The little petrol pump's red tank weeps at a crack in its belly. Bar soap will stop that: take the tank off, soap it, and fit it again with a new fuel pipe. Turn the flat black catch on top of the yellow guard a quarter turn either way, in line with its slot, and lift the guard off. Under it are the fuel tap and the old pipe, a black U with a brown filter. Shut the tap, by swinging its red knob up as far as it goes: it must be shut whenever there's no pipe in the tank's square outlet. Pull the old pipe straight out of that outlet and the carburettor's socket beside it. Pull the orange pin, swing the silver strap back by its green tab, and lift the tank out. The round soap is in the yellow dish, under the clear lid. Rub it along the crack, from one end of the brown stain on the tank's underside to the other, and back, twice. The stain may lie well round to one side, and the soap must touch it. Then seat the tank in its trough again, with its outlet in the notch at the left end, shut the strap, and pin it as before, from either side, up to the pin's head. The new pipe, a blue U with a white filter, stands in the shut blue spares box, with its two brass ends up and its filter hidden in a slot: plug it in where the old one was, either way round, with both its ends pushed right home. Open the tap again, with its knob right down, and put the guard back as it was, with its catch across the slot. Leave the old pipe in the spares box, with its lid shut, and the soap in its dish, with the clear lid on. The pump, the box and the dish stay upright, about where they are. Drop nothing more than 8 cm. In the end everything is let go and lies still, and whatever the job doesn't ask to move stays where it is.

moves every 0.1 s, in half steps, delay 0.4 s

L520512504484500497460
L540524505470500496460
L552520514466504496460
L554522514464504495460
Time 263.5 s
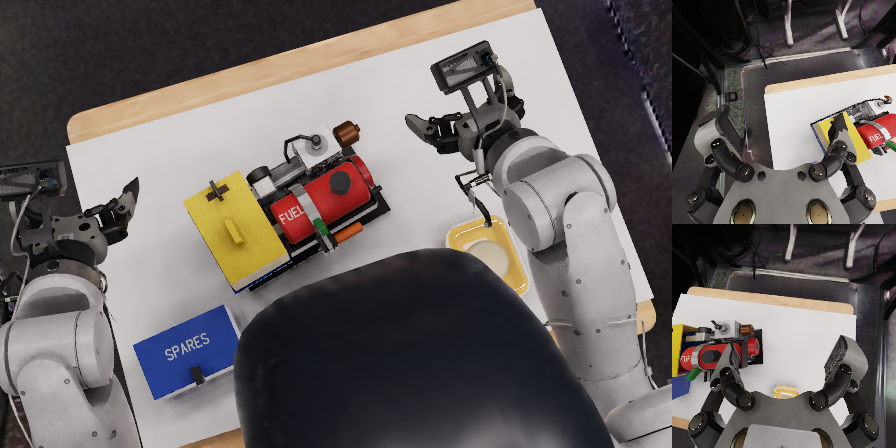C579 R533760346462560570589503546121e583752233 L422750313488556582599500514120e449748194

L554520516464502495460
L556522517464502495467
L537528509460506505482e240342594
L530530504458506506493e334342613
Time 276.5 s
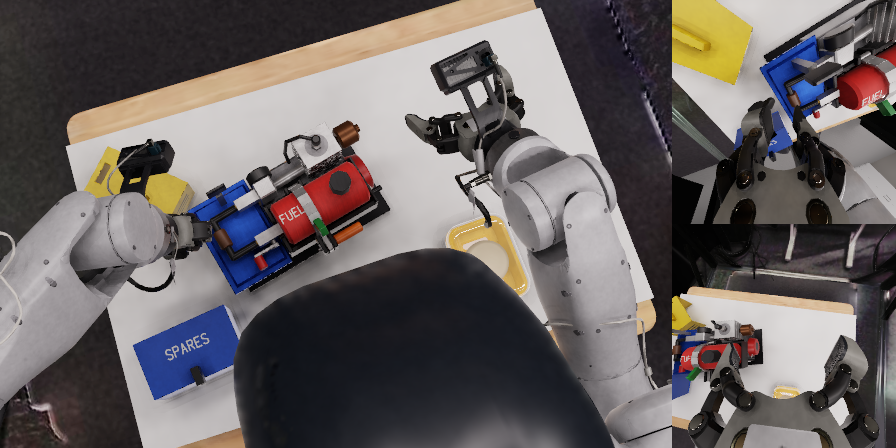C579 R533760346462560570589503546121e583752233 L452789304526595517595472514022e396707228

L540500471494480487500
L524500482497488493500
L521500488499490494500
L521500488497490493500
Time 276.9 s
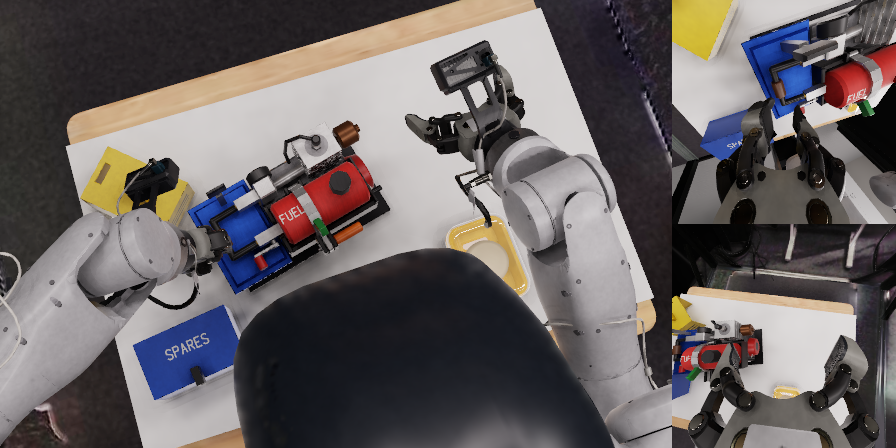C579 R533760346462560570589503546121e583752233 L460789299531593519589465529022e396711224

L521500486497492493500
L518498491499492496500
L516498493499492496500
L516498493499494496500
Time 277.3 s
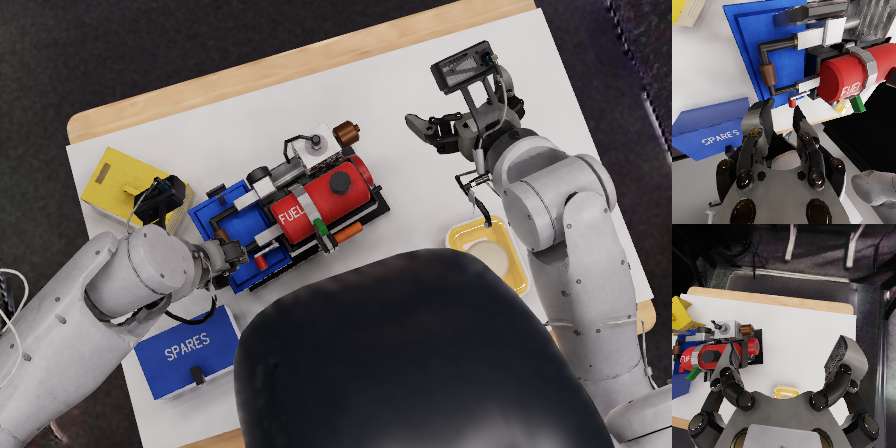C579 R533760346462560570589503546121e583752233 L465789295534592520583461539022e397715220

L516500493499494496500
L516498493499494496500
L509498494e498496500
L504498499e495492503
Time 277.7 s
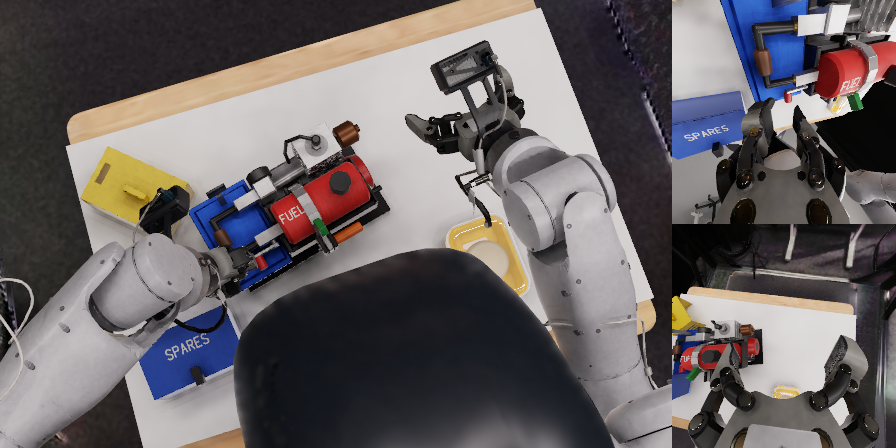C579 R533760346462560570589503546121e583752233 L468789293535591521580459544022e398717218

hold
hold
hold
hold
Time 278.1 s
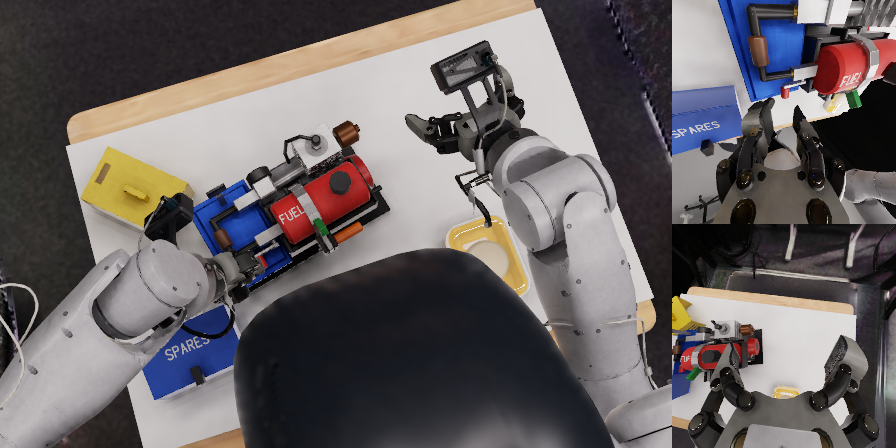C579 R533760346462560570589503546121e583752233 L470789291536591521578458547022e398718217

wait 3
Le489476516
Le480454531
L494500501e477442538
L494500501e480438539
L494500501e486438542
L494500501e490438541
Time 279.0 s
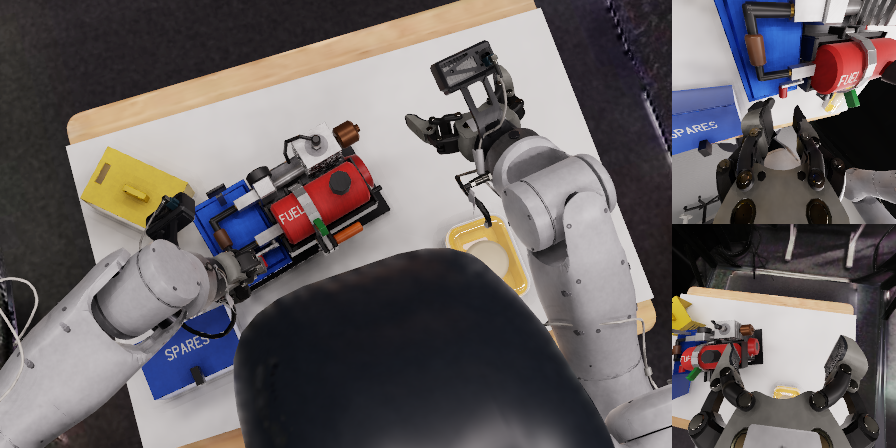C579 R533760346462560570589503546121e583752233 L471789292537590522577457547022e397715219

L494500501e496438542
L496500501e500438543
L496500501e506438544
L494500501e510438545
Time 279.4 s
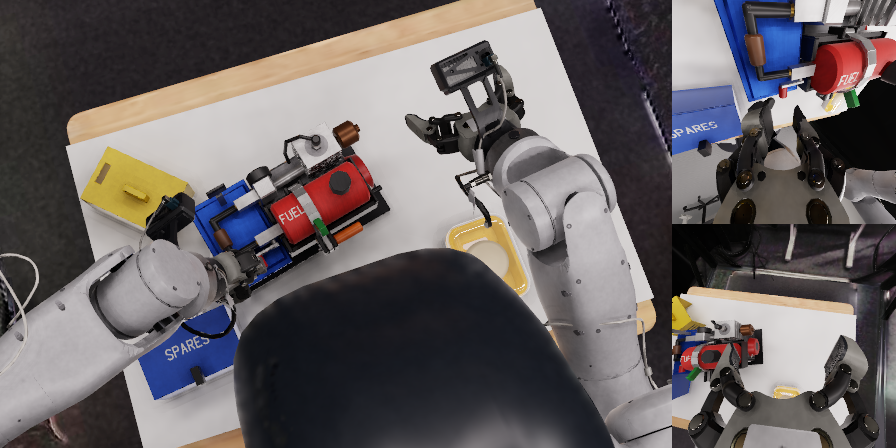C579 R533760346462560570589503546121e583752233 L471789292537590522577457547022e394703227

L494500501e514438543
L494500501e518440544
L496502499e524442543
L496502499e529444542
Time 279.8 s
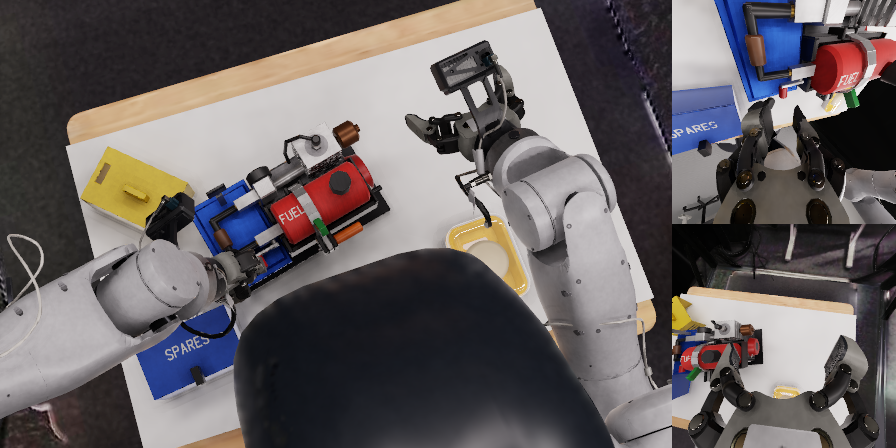C579 R533760346462560570589503546121e583752233 L471789292537590522577457547022e393692234

L494500499e533446541
L494500501e535448539
L494500499e540450538
L496502499e537460531
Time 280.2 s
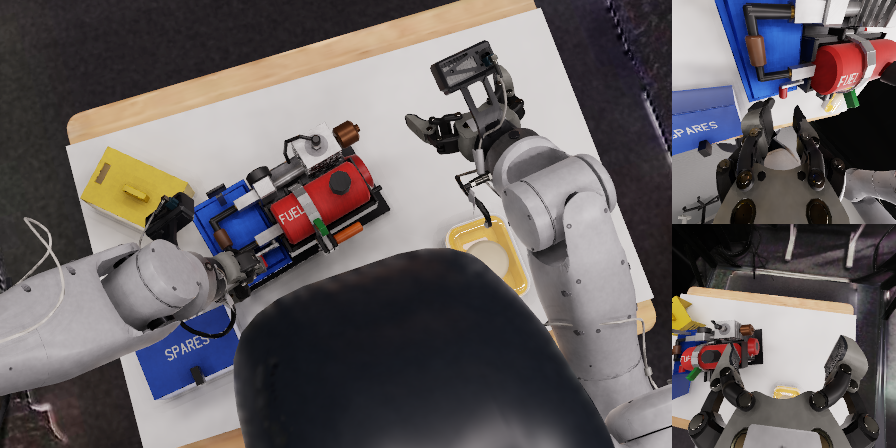C579 R533760346462560570589503546121e583752233 L471789292537590522577457547022e398679244

L496502499
hold
hold
hold
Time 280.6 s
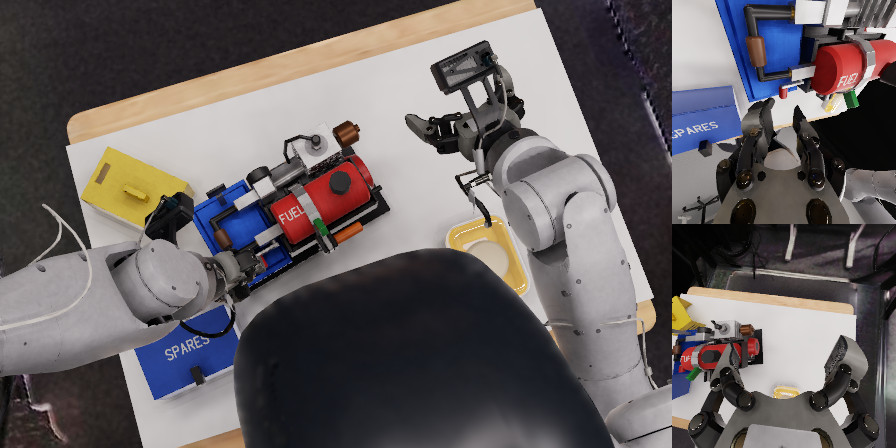C579 R533760346462560570589503546121e583752233 L470789292537590522577457547022e405670251

hold
L509522506
L518544514
L523550508
L521542506
L514524503498502498477
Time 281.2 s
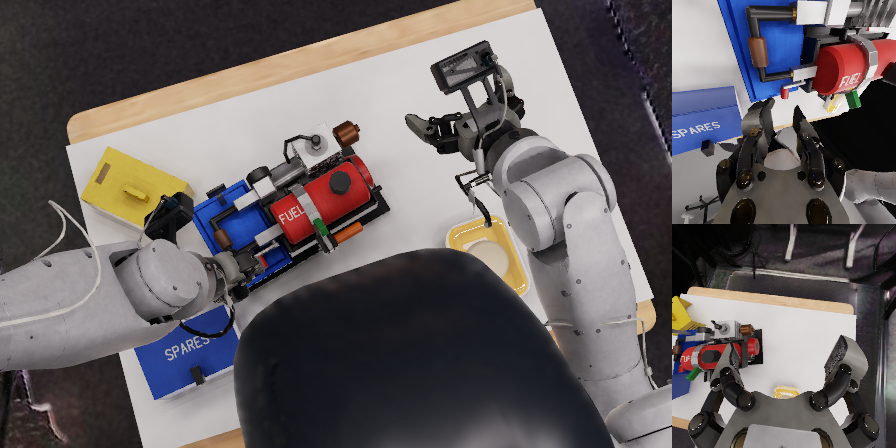C579 R533760346462560570589503546121e583752233 L470790292536591522578458547022e407668254

L508508500498502498477
L502502498500500500488
L502502498500500500488
L502502498500500500488
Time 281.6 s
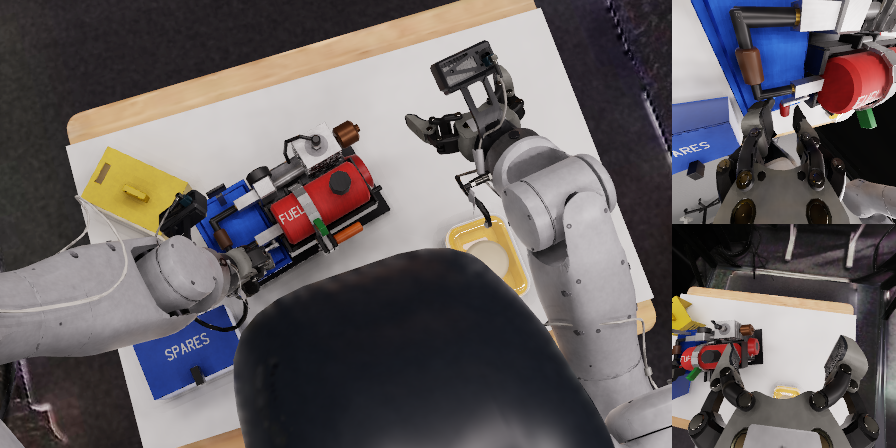C579 R533760346462560570589503546121e583752233 L473798294536591522578458547018e411674258

L503496496491500515490
L501490496482500529490
L502484498480502533490
L504486499480502533490
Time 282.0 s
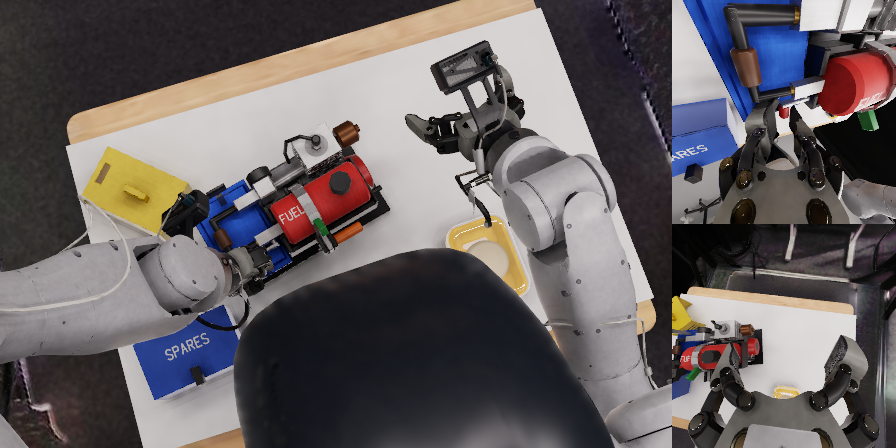C579 R533760346462560570589503546121e583752233 L473798295536591522578458546013e412675258

L504486501480502533490
L504488501480502533490
L506488501479502535490
L506490501479502535490
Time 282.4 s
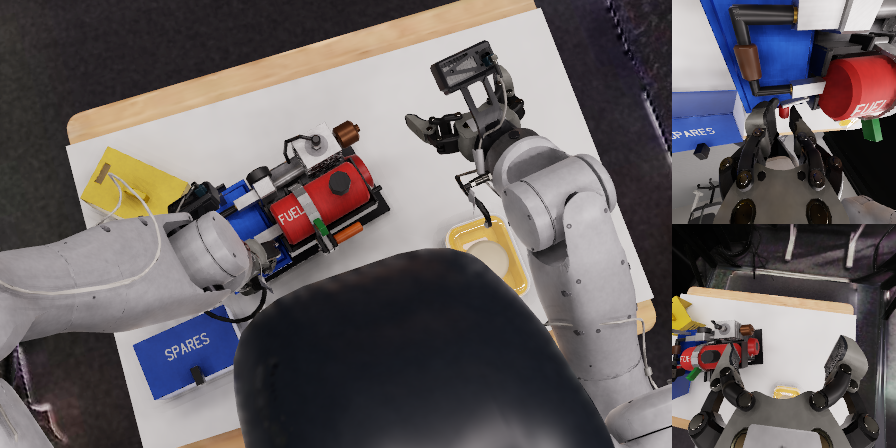C579 R533760346462560570589503546121e583752233 L473796294518598510584479551013e420671263

L506494501488500520514e568490517
L504500499497500506512e533488506
L498500500500502500509
hold
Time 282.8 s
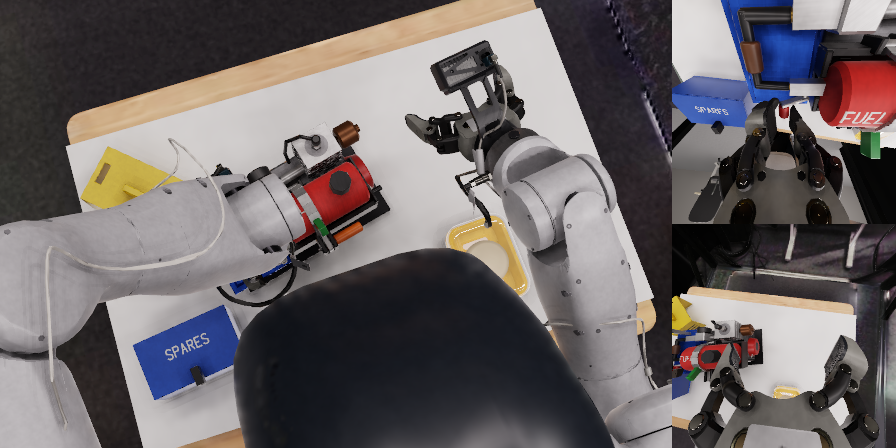C579 R533760346462560570589503546121e583752233 L473794294493600495586509551012e434669269

hold
hold
L501506496503500493500
L503514496509500485500
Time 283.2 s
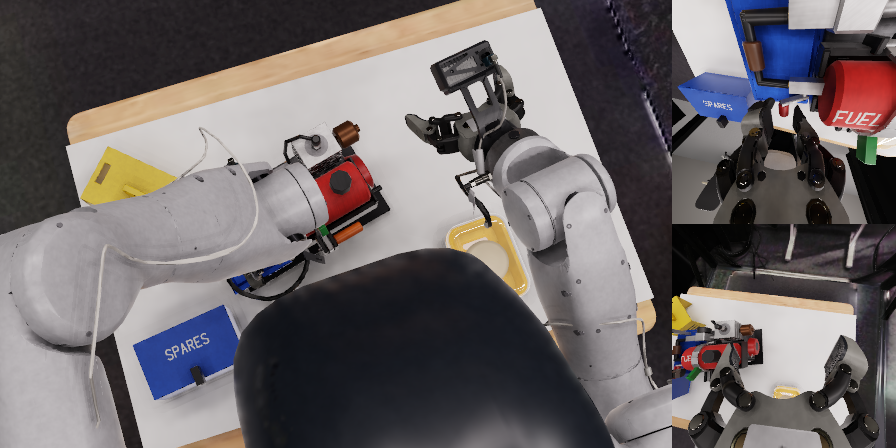C579 R533760346462560570589503546121e583752233 L474793295488599492585515550023e441668271

L499516496509498483500
L501518492507498483500e479500494
L503512494512500478500e467496490
L503504496517500473500
L506488501510500481500
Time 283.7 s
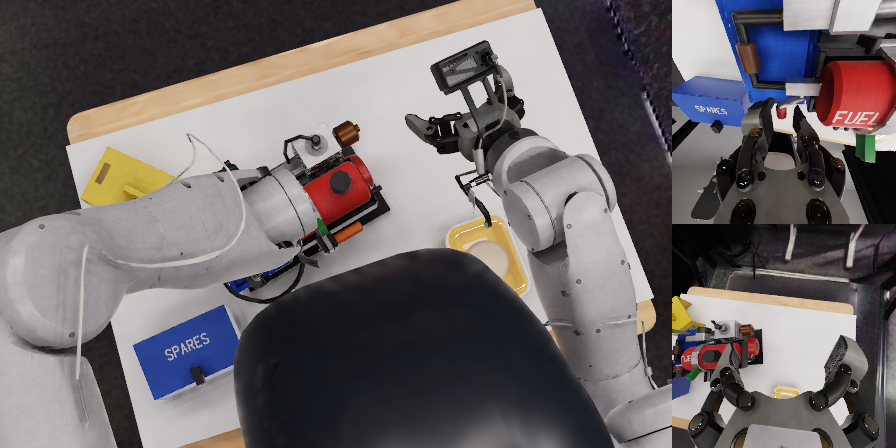C579 R533760346462560570589503546121e583752233 L475795295495600497586506551023e437668270

L509478504
L520474512
L526476513
L532484516502500498494
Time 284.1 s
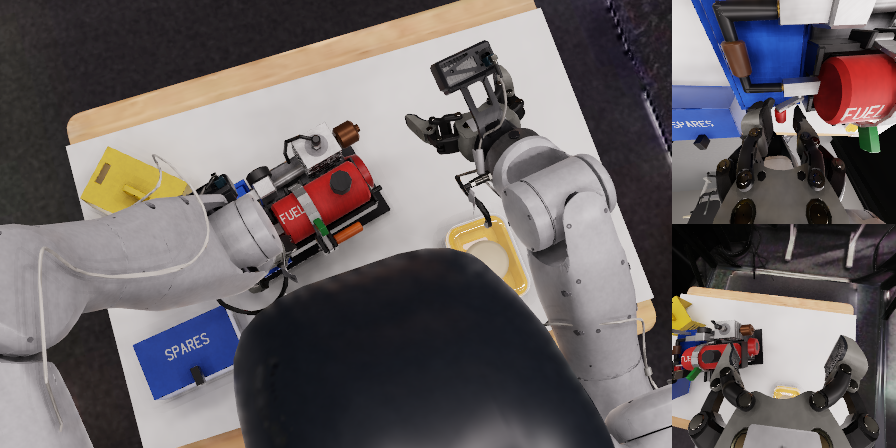C579 R533760346462560570589503546121e583752233 L476796295511599506585487551023e430668268

L535490519502500498494
L524478513502500498495
L508466501
L500456500
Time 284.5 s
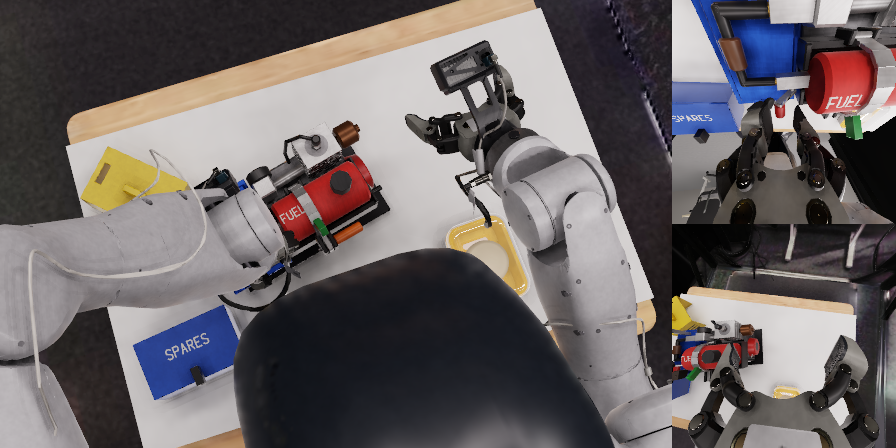C579 R533760346462560570589503546121e583752233 L477793296511599506585487551024e430666267

L498456500
L500474500
L502490500
hold
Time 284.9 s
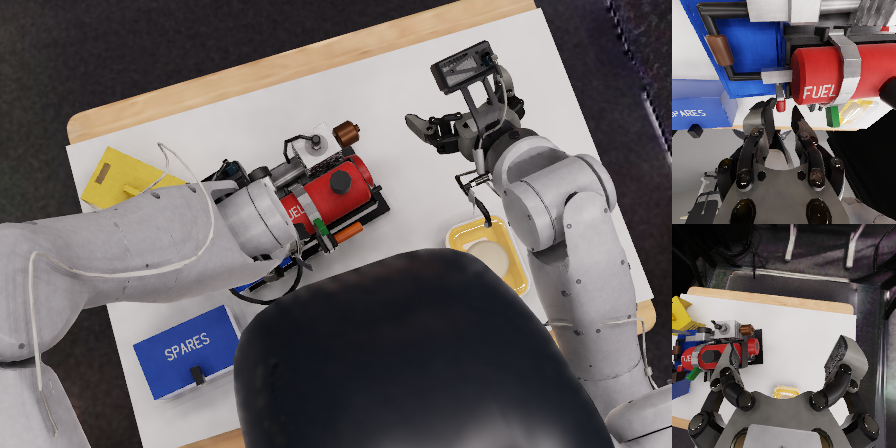C579 R533760346462560570589503546121e583752233 L481789298512599507585486551018e431664267

hold
L496496489498516502510
L491492482497534504510
L485494481499538506507
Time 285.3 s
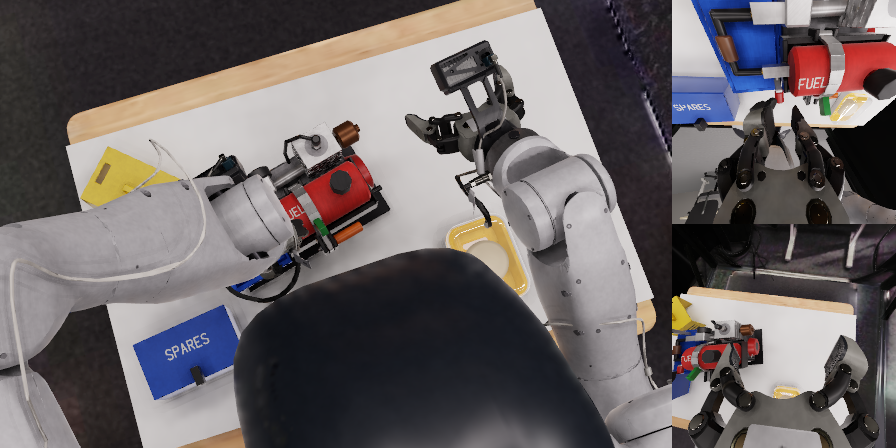C579 R533760346462560570589503546121e583752233 L481783298512599508585486551018e430659266

L488494479499538506500
L488496479497538506500
L485496481497538506500
L485498481499538504500
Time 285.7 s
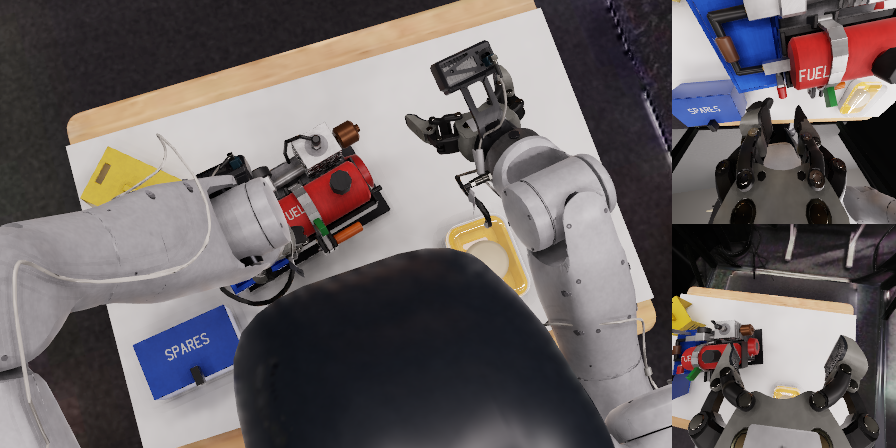C579 R533760346462560570589503546121e583752233 L480782295512599504592487537027e431657266

L486500479499538504500
L486502477499538506500
L486502479499540506500
L486502477497540506500
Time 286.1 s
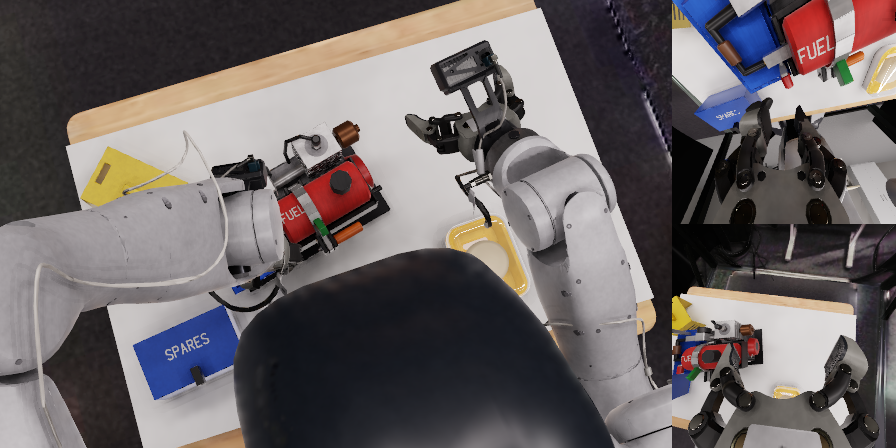C579 R533760346462560570589503546121e583752233 L477781291509600500599491510027e434653266

L486504479497538506500
L486506479499538506500
L486506479499538506500
L486506477497538506500
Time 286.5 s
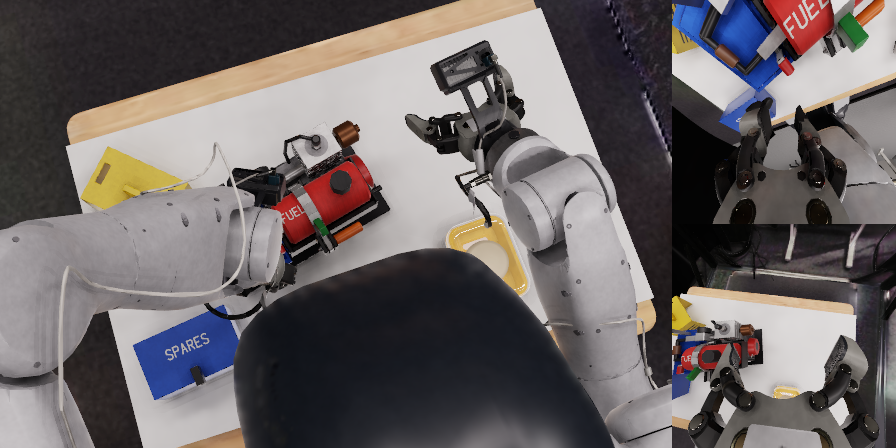C579 R533760346462560570589503546121e583752233 L475782287506600497598494482027e438650265

L486506479497538506500
L486506479497538506500
L486504479499538506500
L486504479499538506500
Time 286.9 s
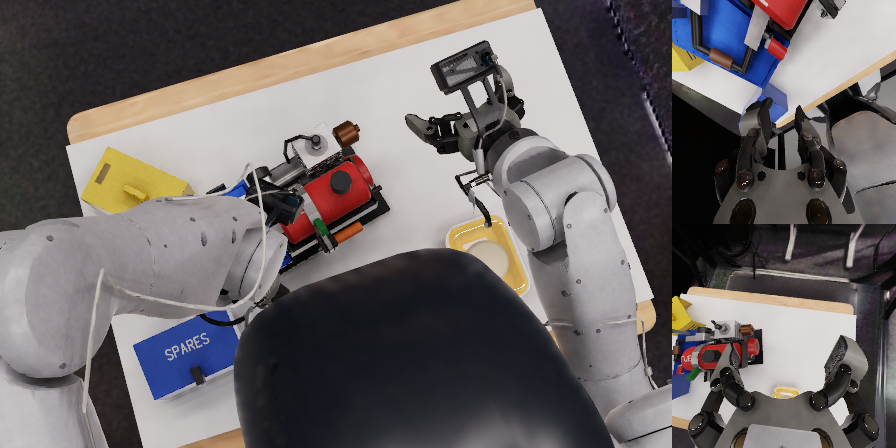C579 R533760346462560570589503546121e583752233 L472783283501600495589497455027e443648266

L486506477497538504500
L486506479499538506500e506502501
L486506479499538506500e504502501
L492508476499538504500
